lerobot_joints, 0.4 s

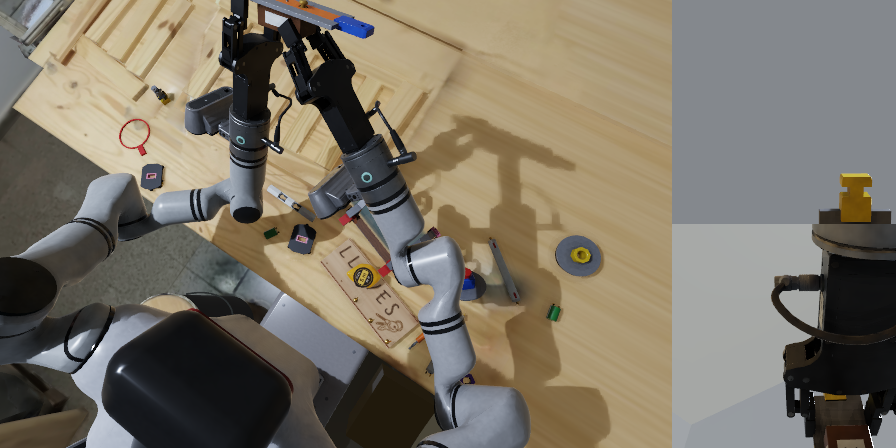R joints 45 110 -114 -83 14 -27 252, 419 108 452, 37 75 54, -84 2 55, 30. L joints -28 -106 130 83 -62 78 -43, 423 172 456, 54 -2 84, -84 2 54, 44. Camera 228 -95 763, 11 19 -97, 54 -84 -10
{"right_j1.pos": 44.7, "right_j2.pos": 109.9, "right_j3.pos": -113.8, "right_j4.pos": -83.0, "right_j5.pos": 14.2, "right_j6.pos": -26.8, "right_j7.pos": 252.2, "right_grip.pos": 46, "left_j1.pos": -27.7, "left_j2.pos": -105.6, "left_j3.pos": 130.1, "left_j4.pos": 83.2, "left_j5.pos": -62.0, "left_j6.pos": 77.5, "left_j7.pos": -42.6, "left_grip.pos": 68}

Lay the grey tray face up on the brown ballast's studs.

{"right_j1.pos": 44.7, "right_j2.pos": 109.9, "right_j3.pos": -113.8, "right_j4.pos": -83.0, "right_j5.pos": 14.2, "right_j6.pos": -26.7, "right_j7.pos": 252.1, "right_grip.pos": 0, "left_j1.pos": -27.7, "left_j2.pos": -105.5, "left_j3.pos": 129.9, "left_j4.pos": 83.7, "left_j5.pos": -62.1, "left_j6.pos": 77.2, "left_j7.pos": -42.3, "left_grip.pos": 92}
